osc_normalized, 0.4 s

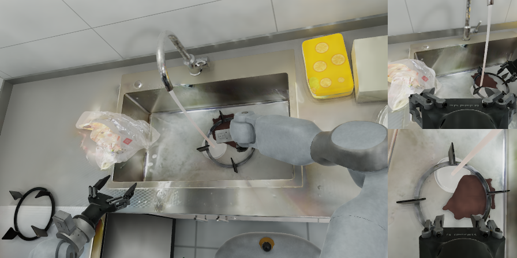R 497 37 57, 22 29 -93, 96 10 25, 55. L 303 342 331, 79 -21 -57, -25 -97 0, 102. Camera 140 -212 1169, 33 34 -88, 4 -94 -35

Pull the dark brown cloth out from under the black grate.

[-0.041, 0.074, -0.029, 0.064, -0.032, -0.024, -0.10, 0.000, 0.000, 0.000, 0.000, 0.000, 0.000, -1.00]
